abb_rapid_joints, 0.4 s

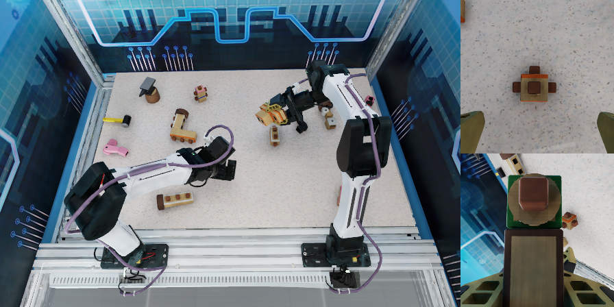R joints 5 120 107 -73 -59 31, 397 -121 191, -6 86 -50, -45 -47 -76, 31. L joints -51 92 56 -29 -18 -35, 274 62 80, 50 -11 -86, -18 -98 2, 91. Camera -165 -2 933, 49 1 -87, -1 -100 -2
T_ROB_R: MoveAbsJ [5.3,120.4,106.9,-73.3,-59.2,31.4], vmax, fine, tool0;
T_ROB_R: g_MoveTo 31.2;
T_ROB_L: MoveAbsJ [-50.5,91.5,56.0,-28.7,-17.8,-35.2], vmax, fine, tool0;
T_ROB_L: g_MoveTo 90.8;

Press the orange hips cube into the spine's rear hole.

T_ROB_R: g_MoveTo 17.6;
T_ROB_L: MoveAbsJ [-49.6,94.0,53.8,-25.2,-17.3,-33.6], vmax, fine, tool0;
T_ROB_L: g_MoveTo 91.8;
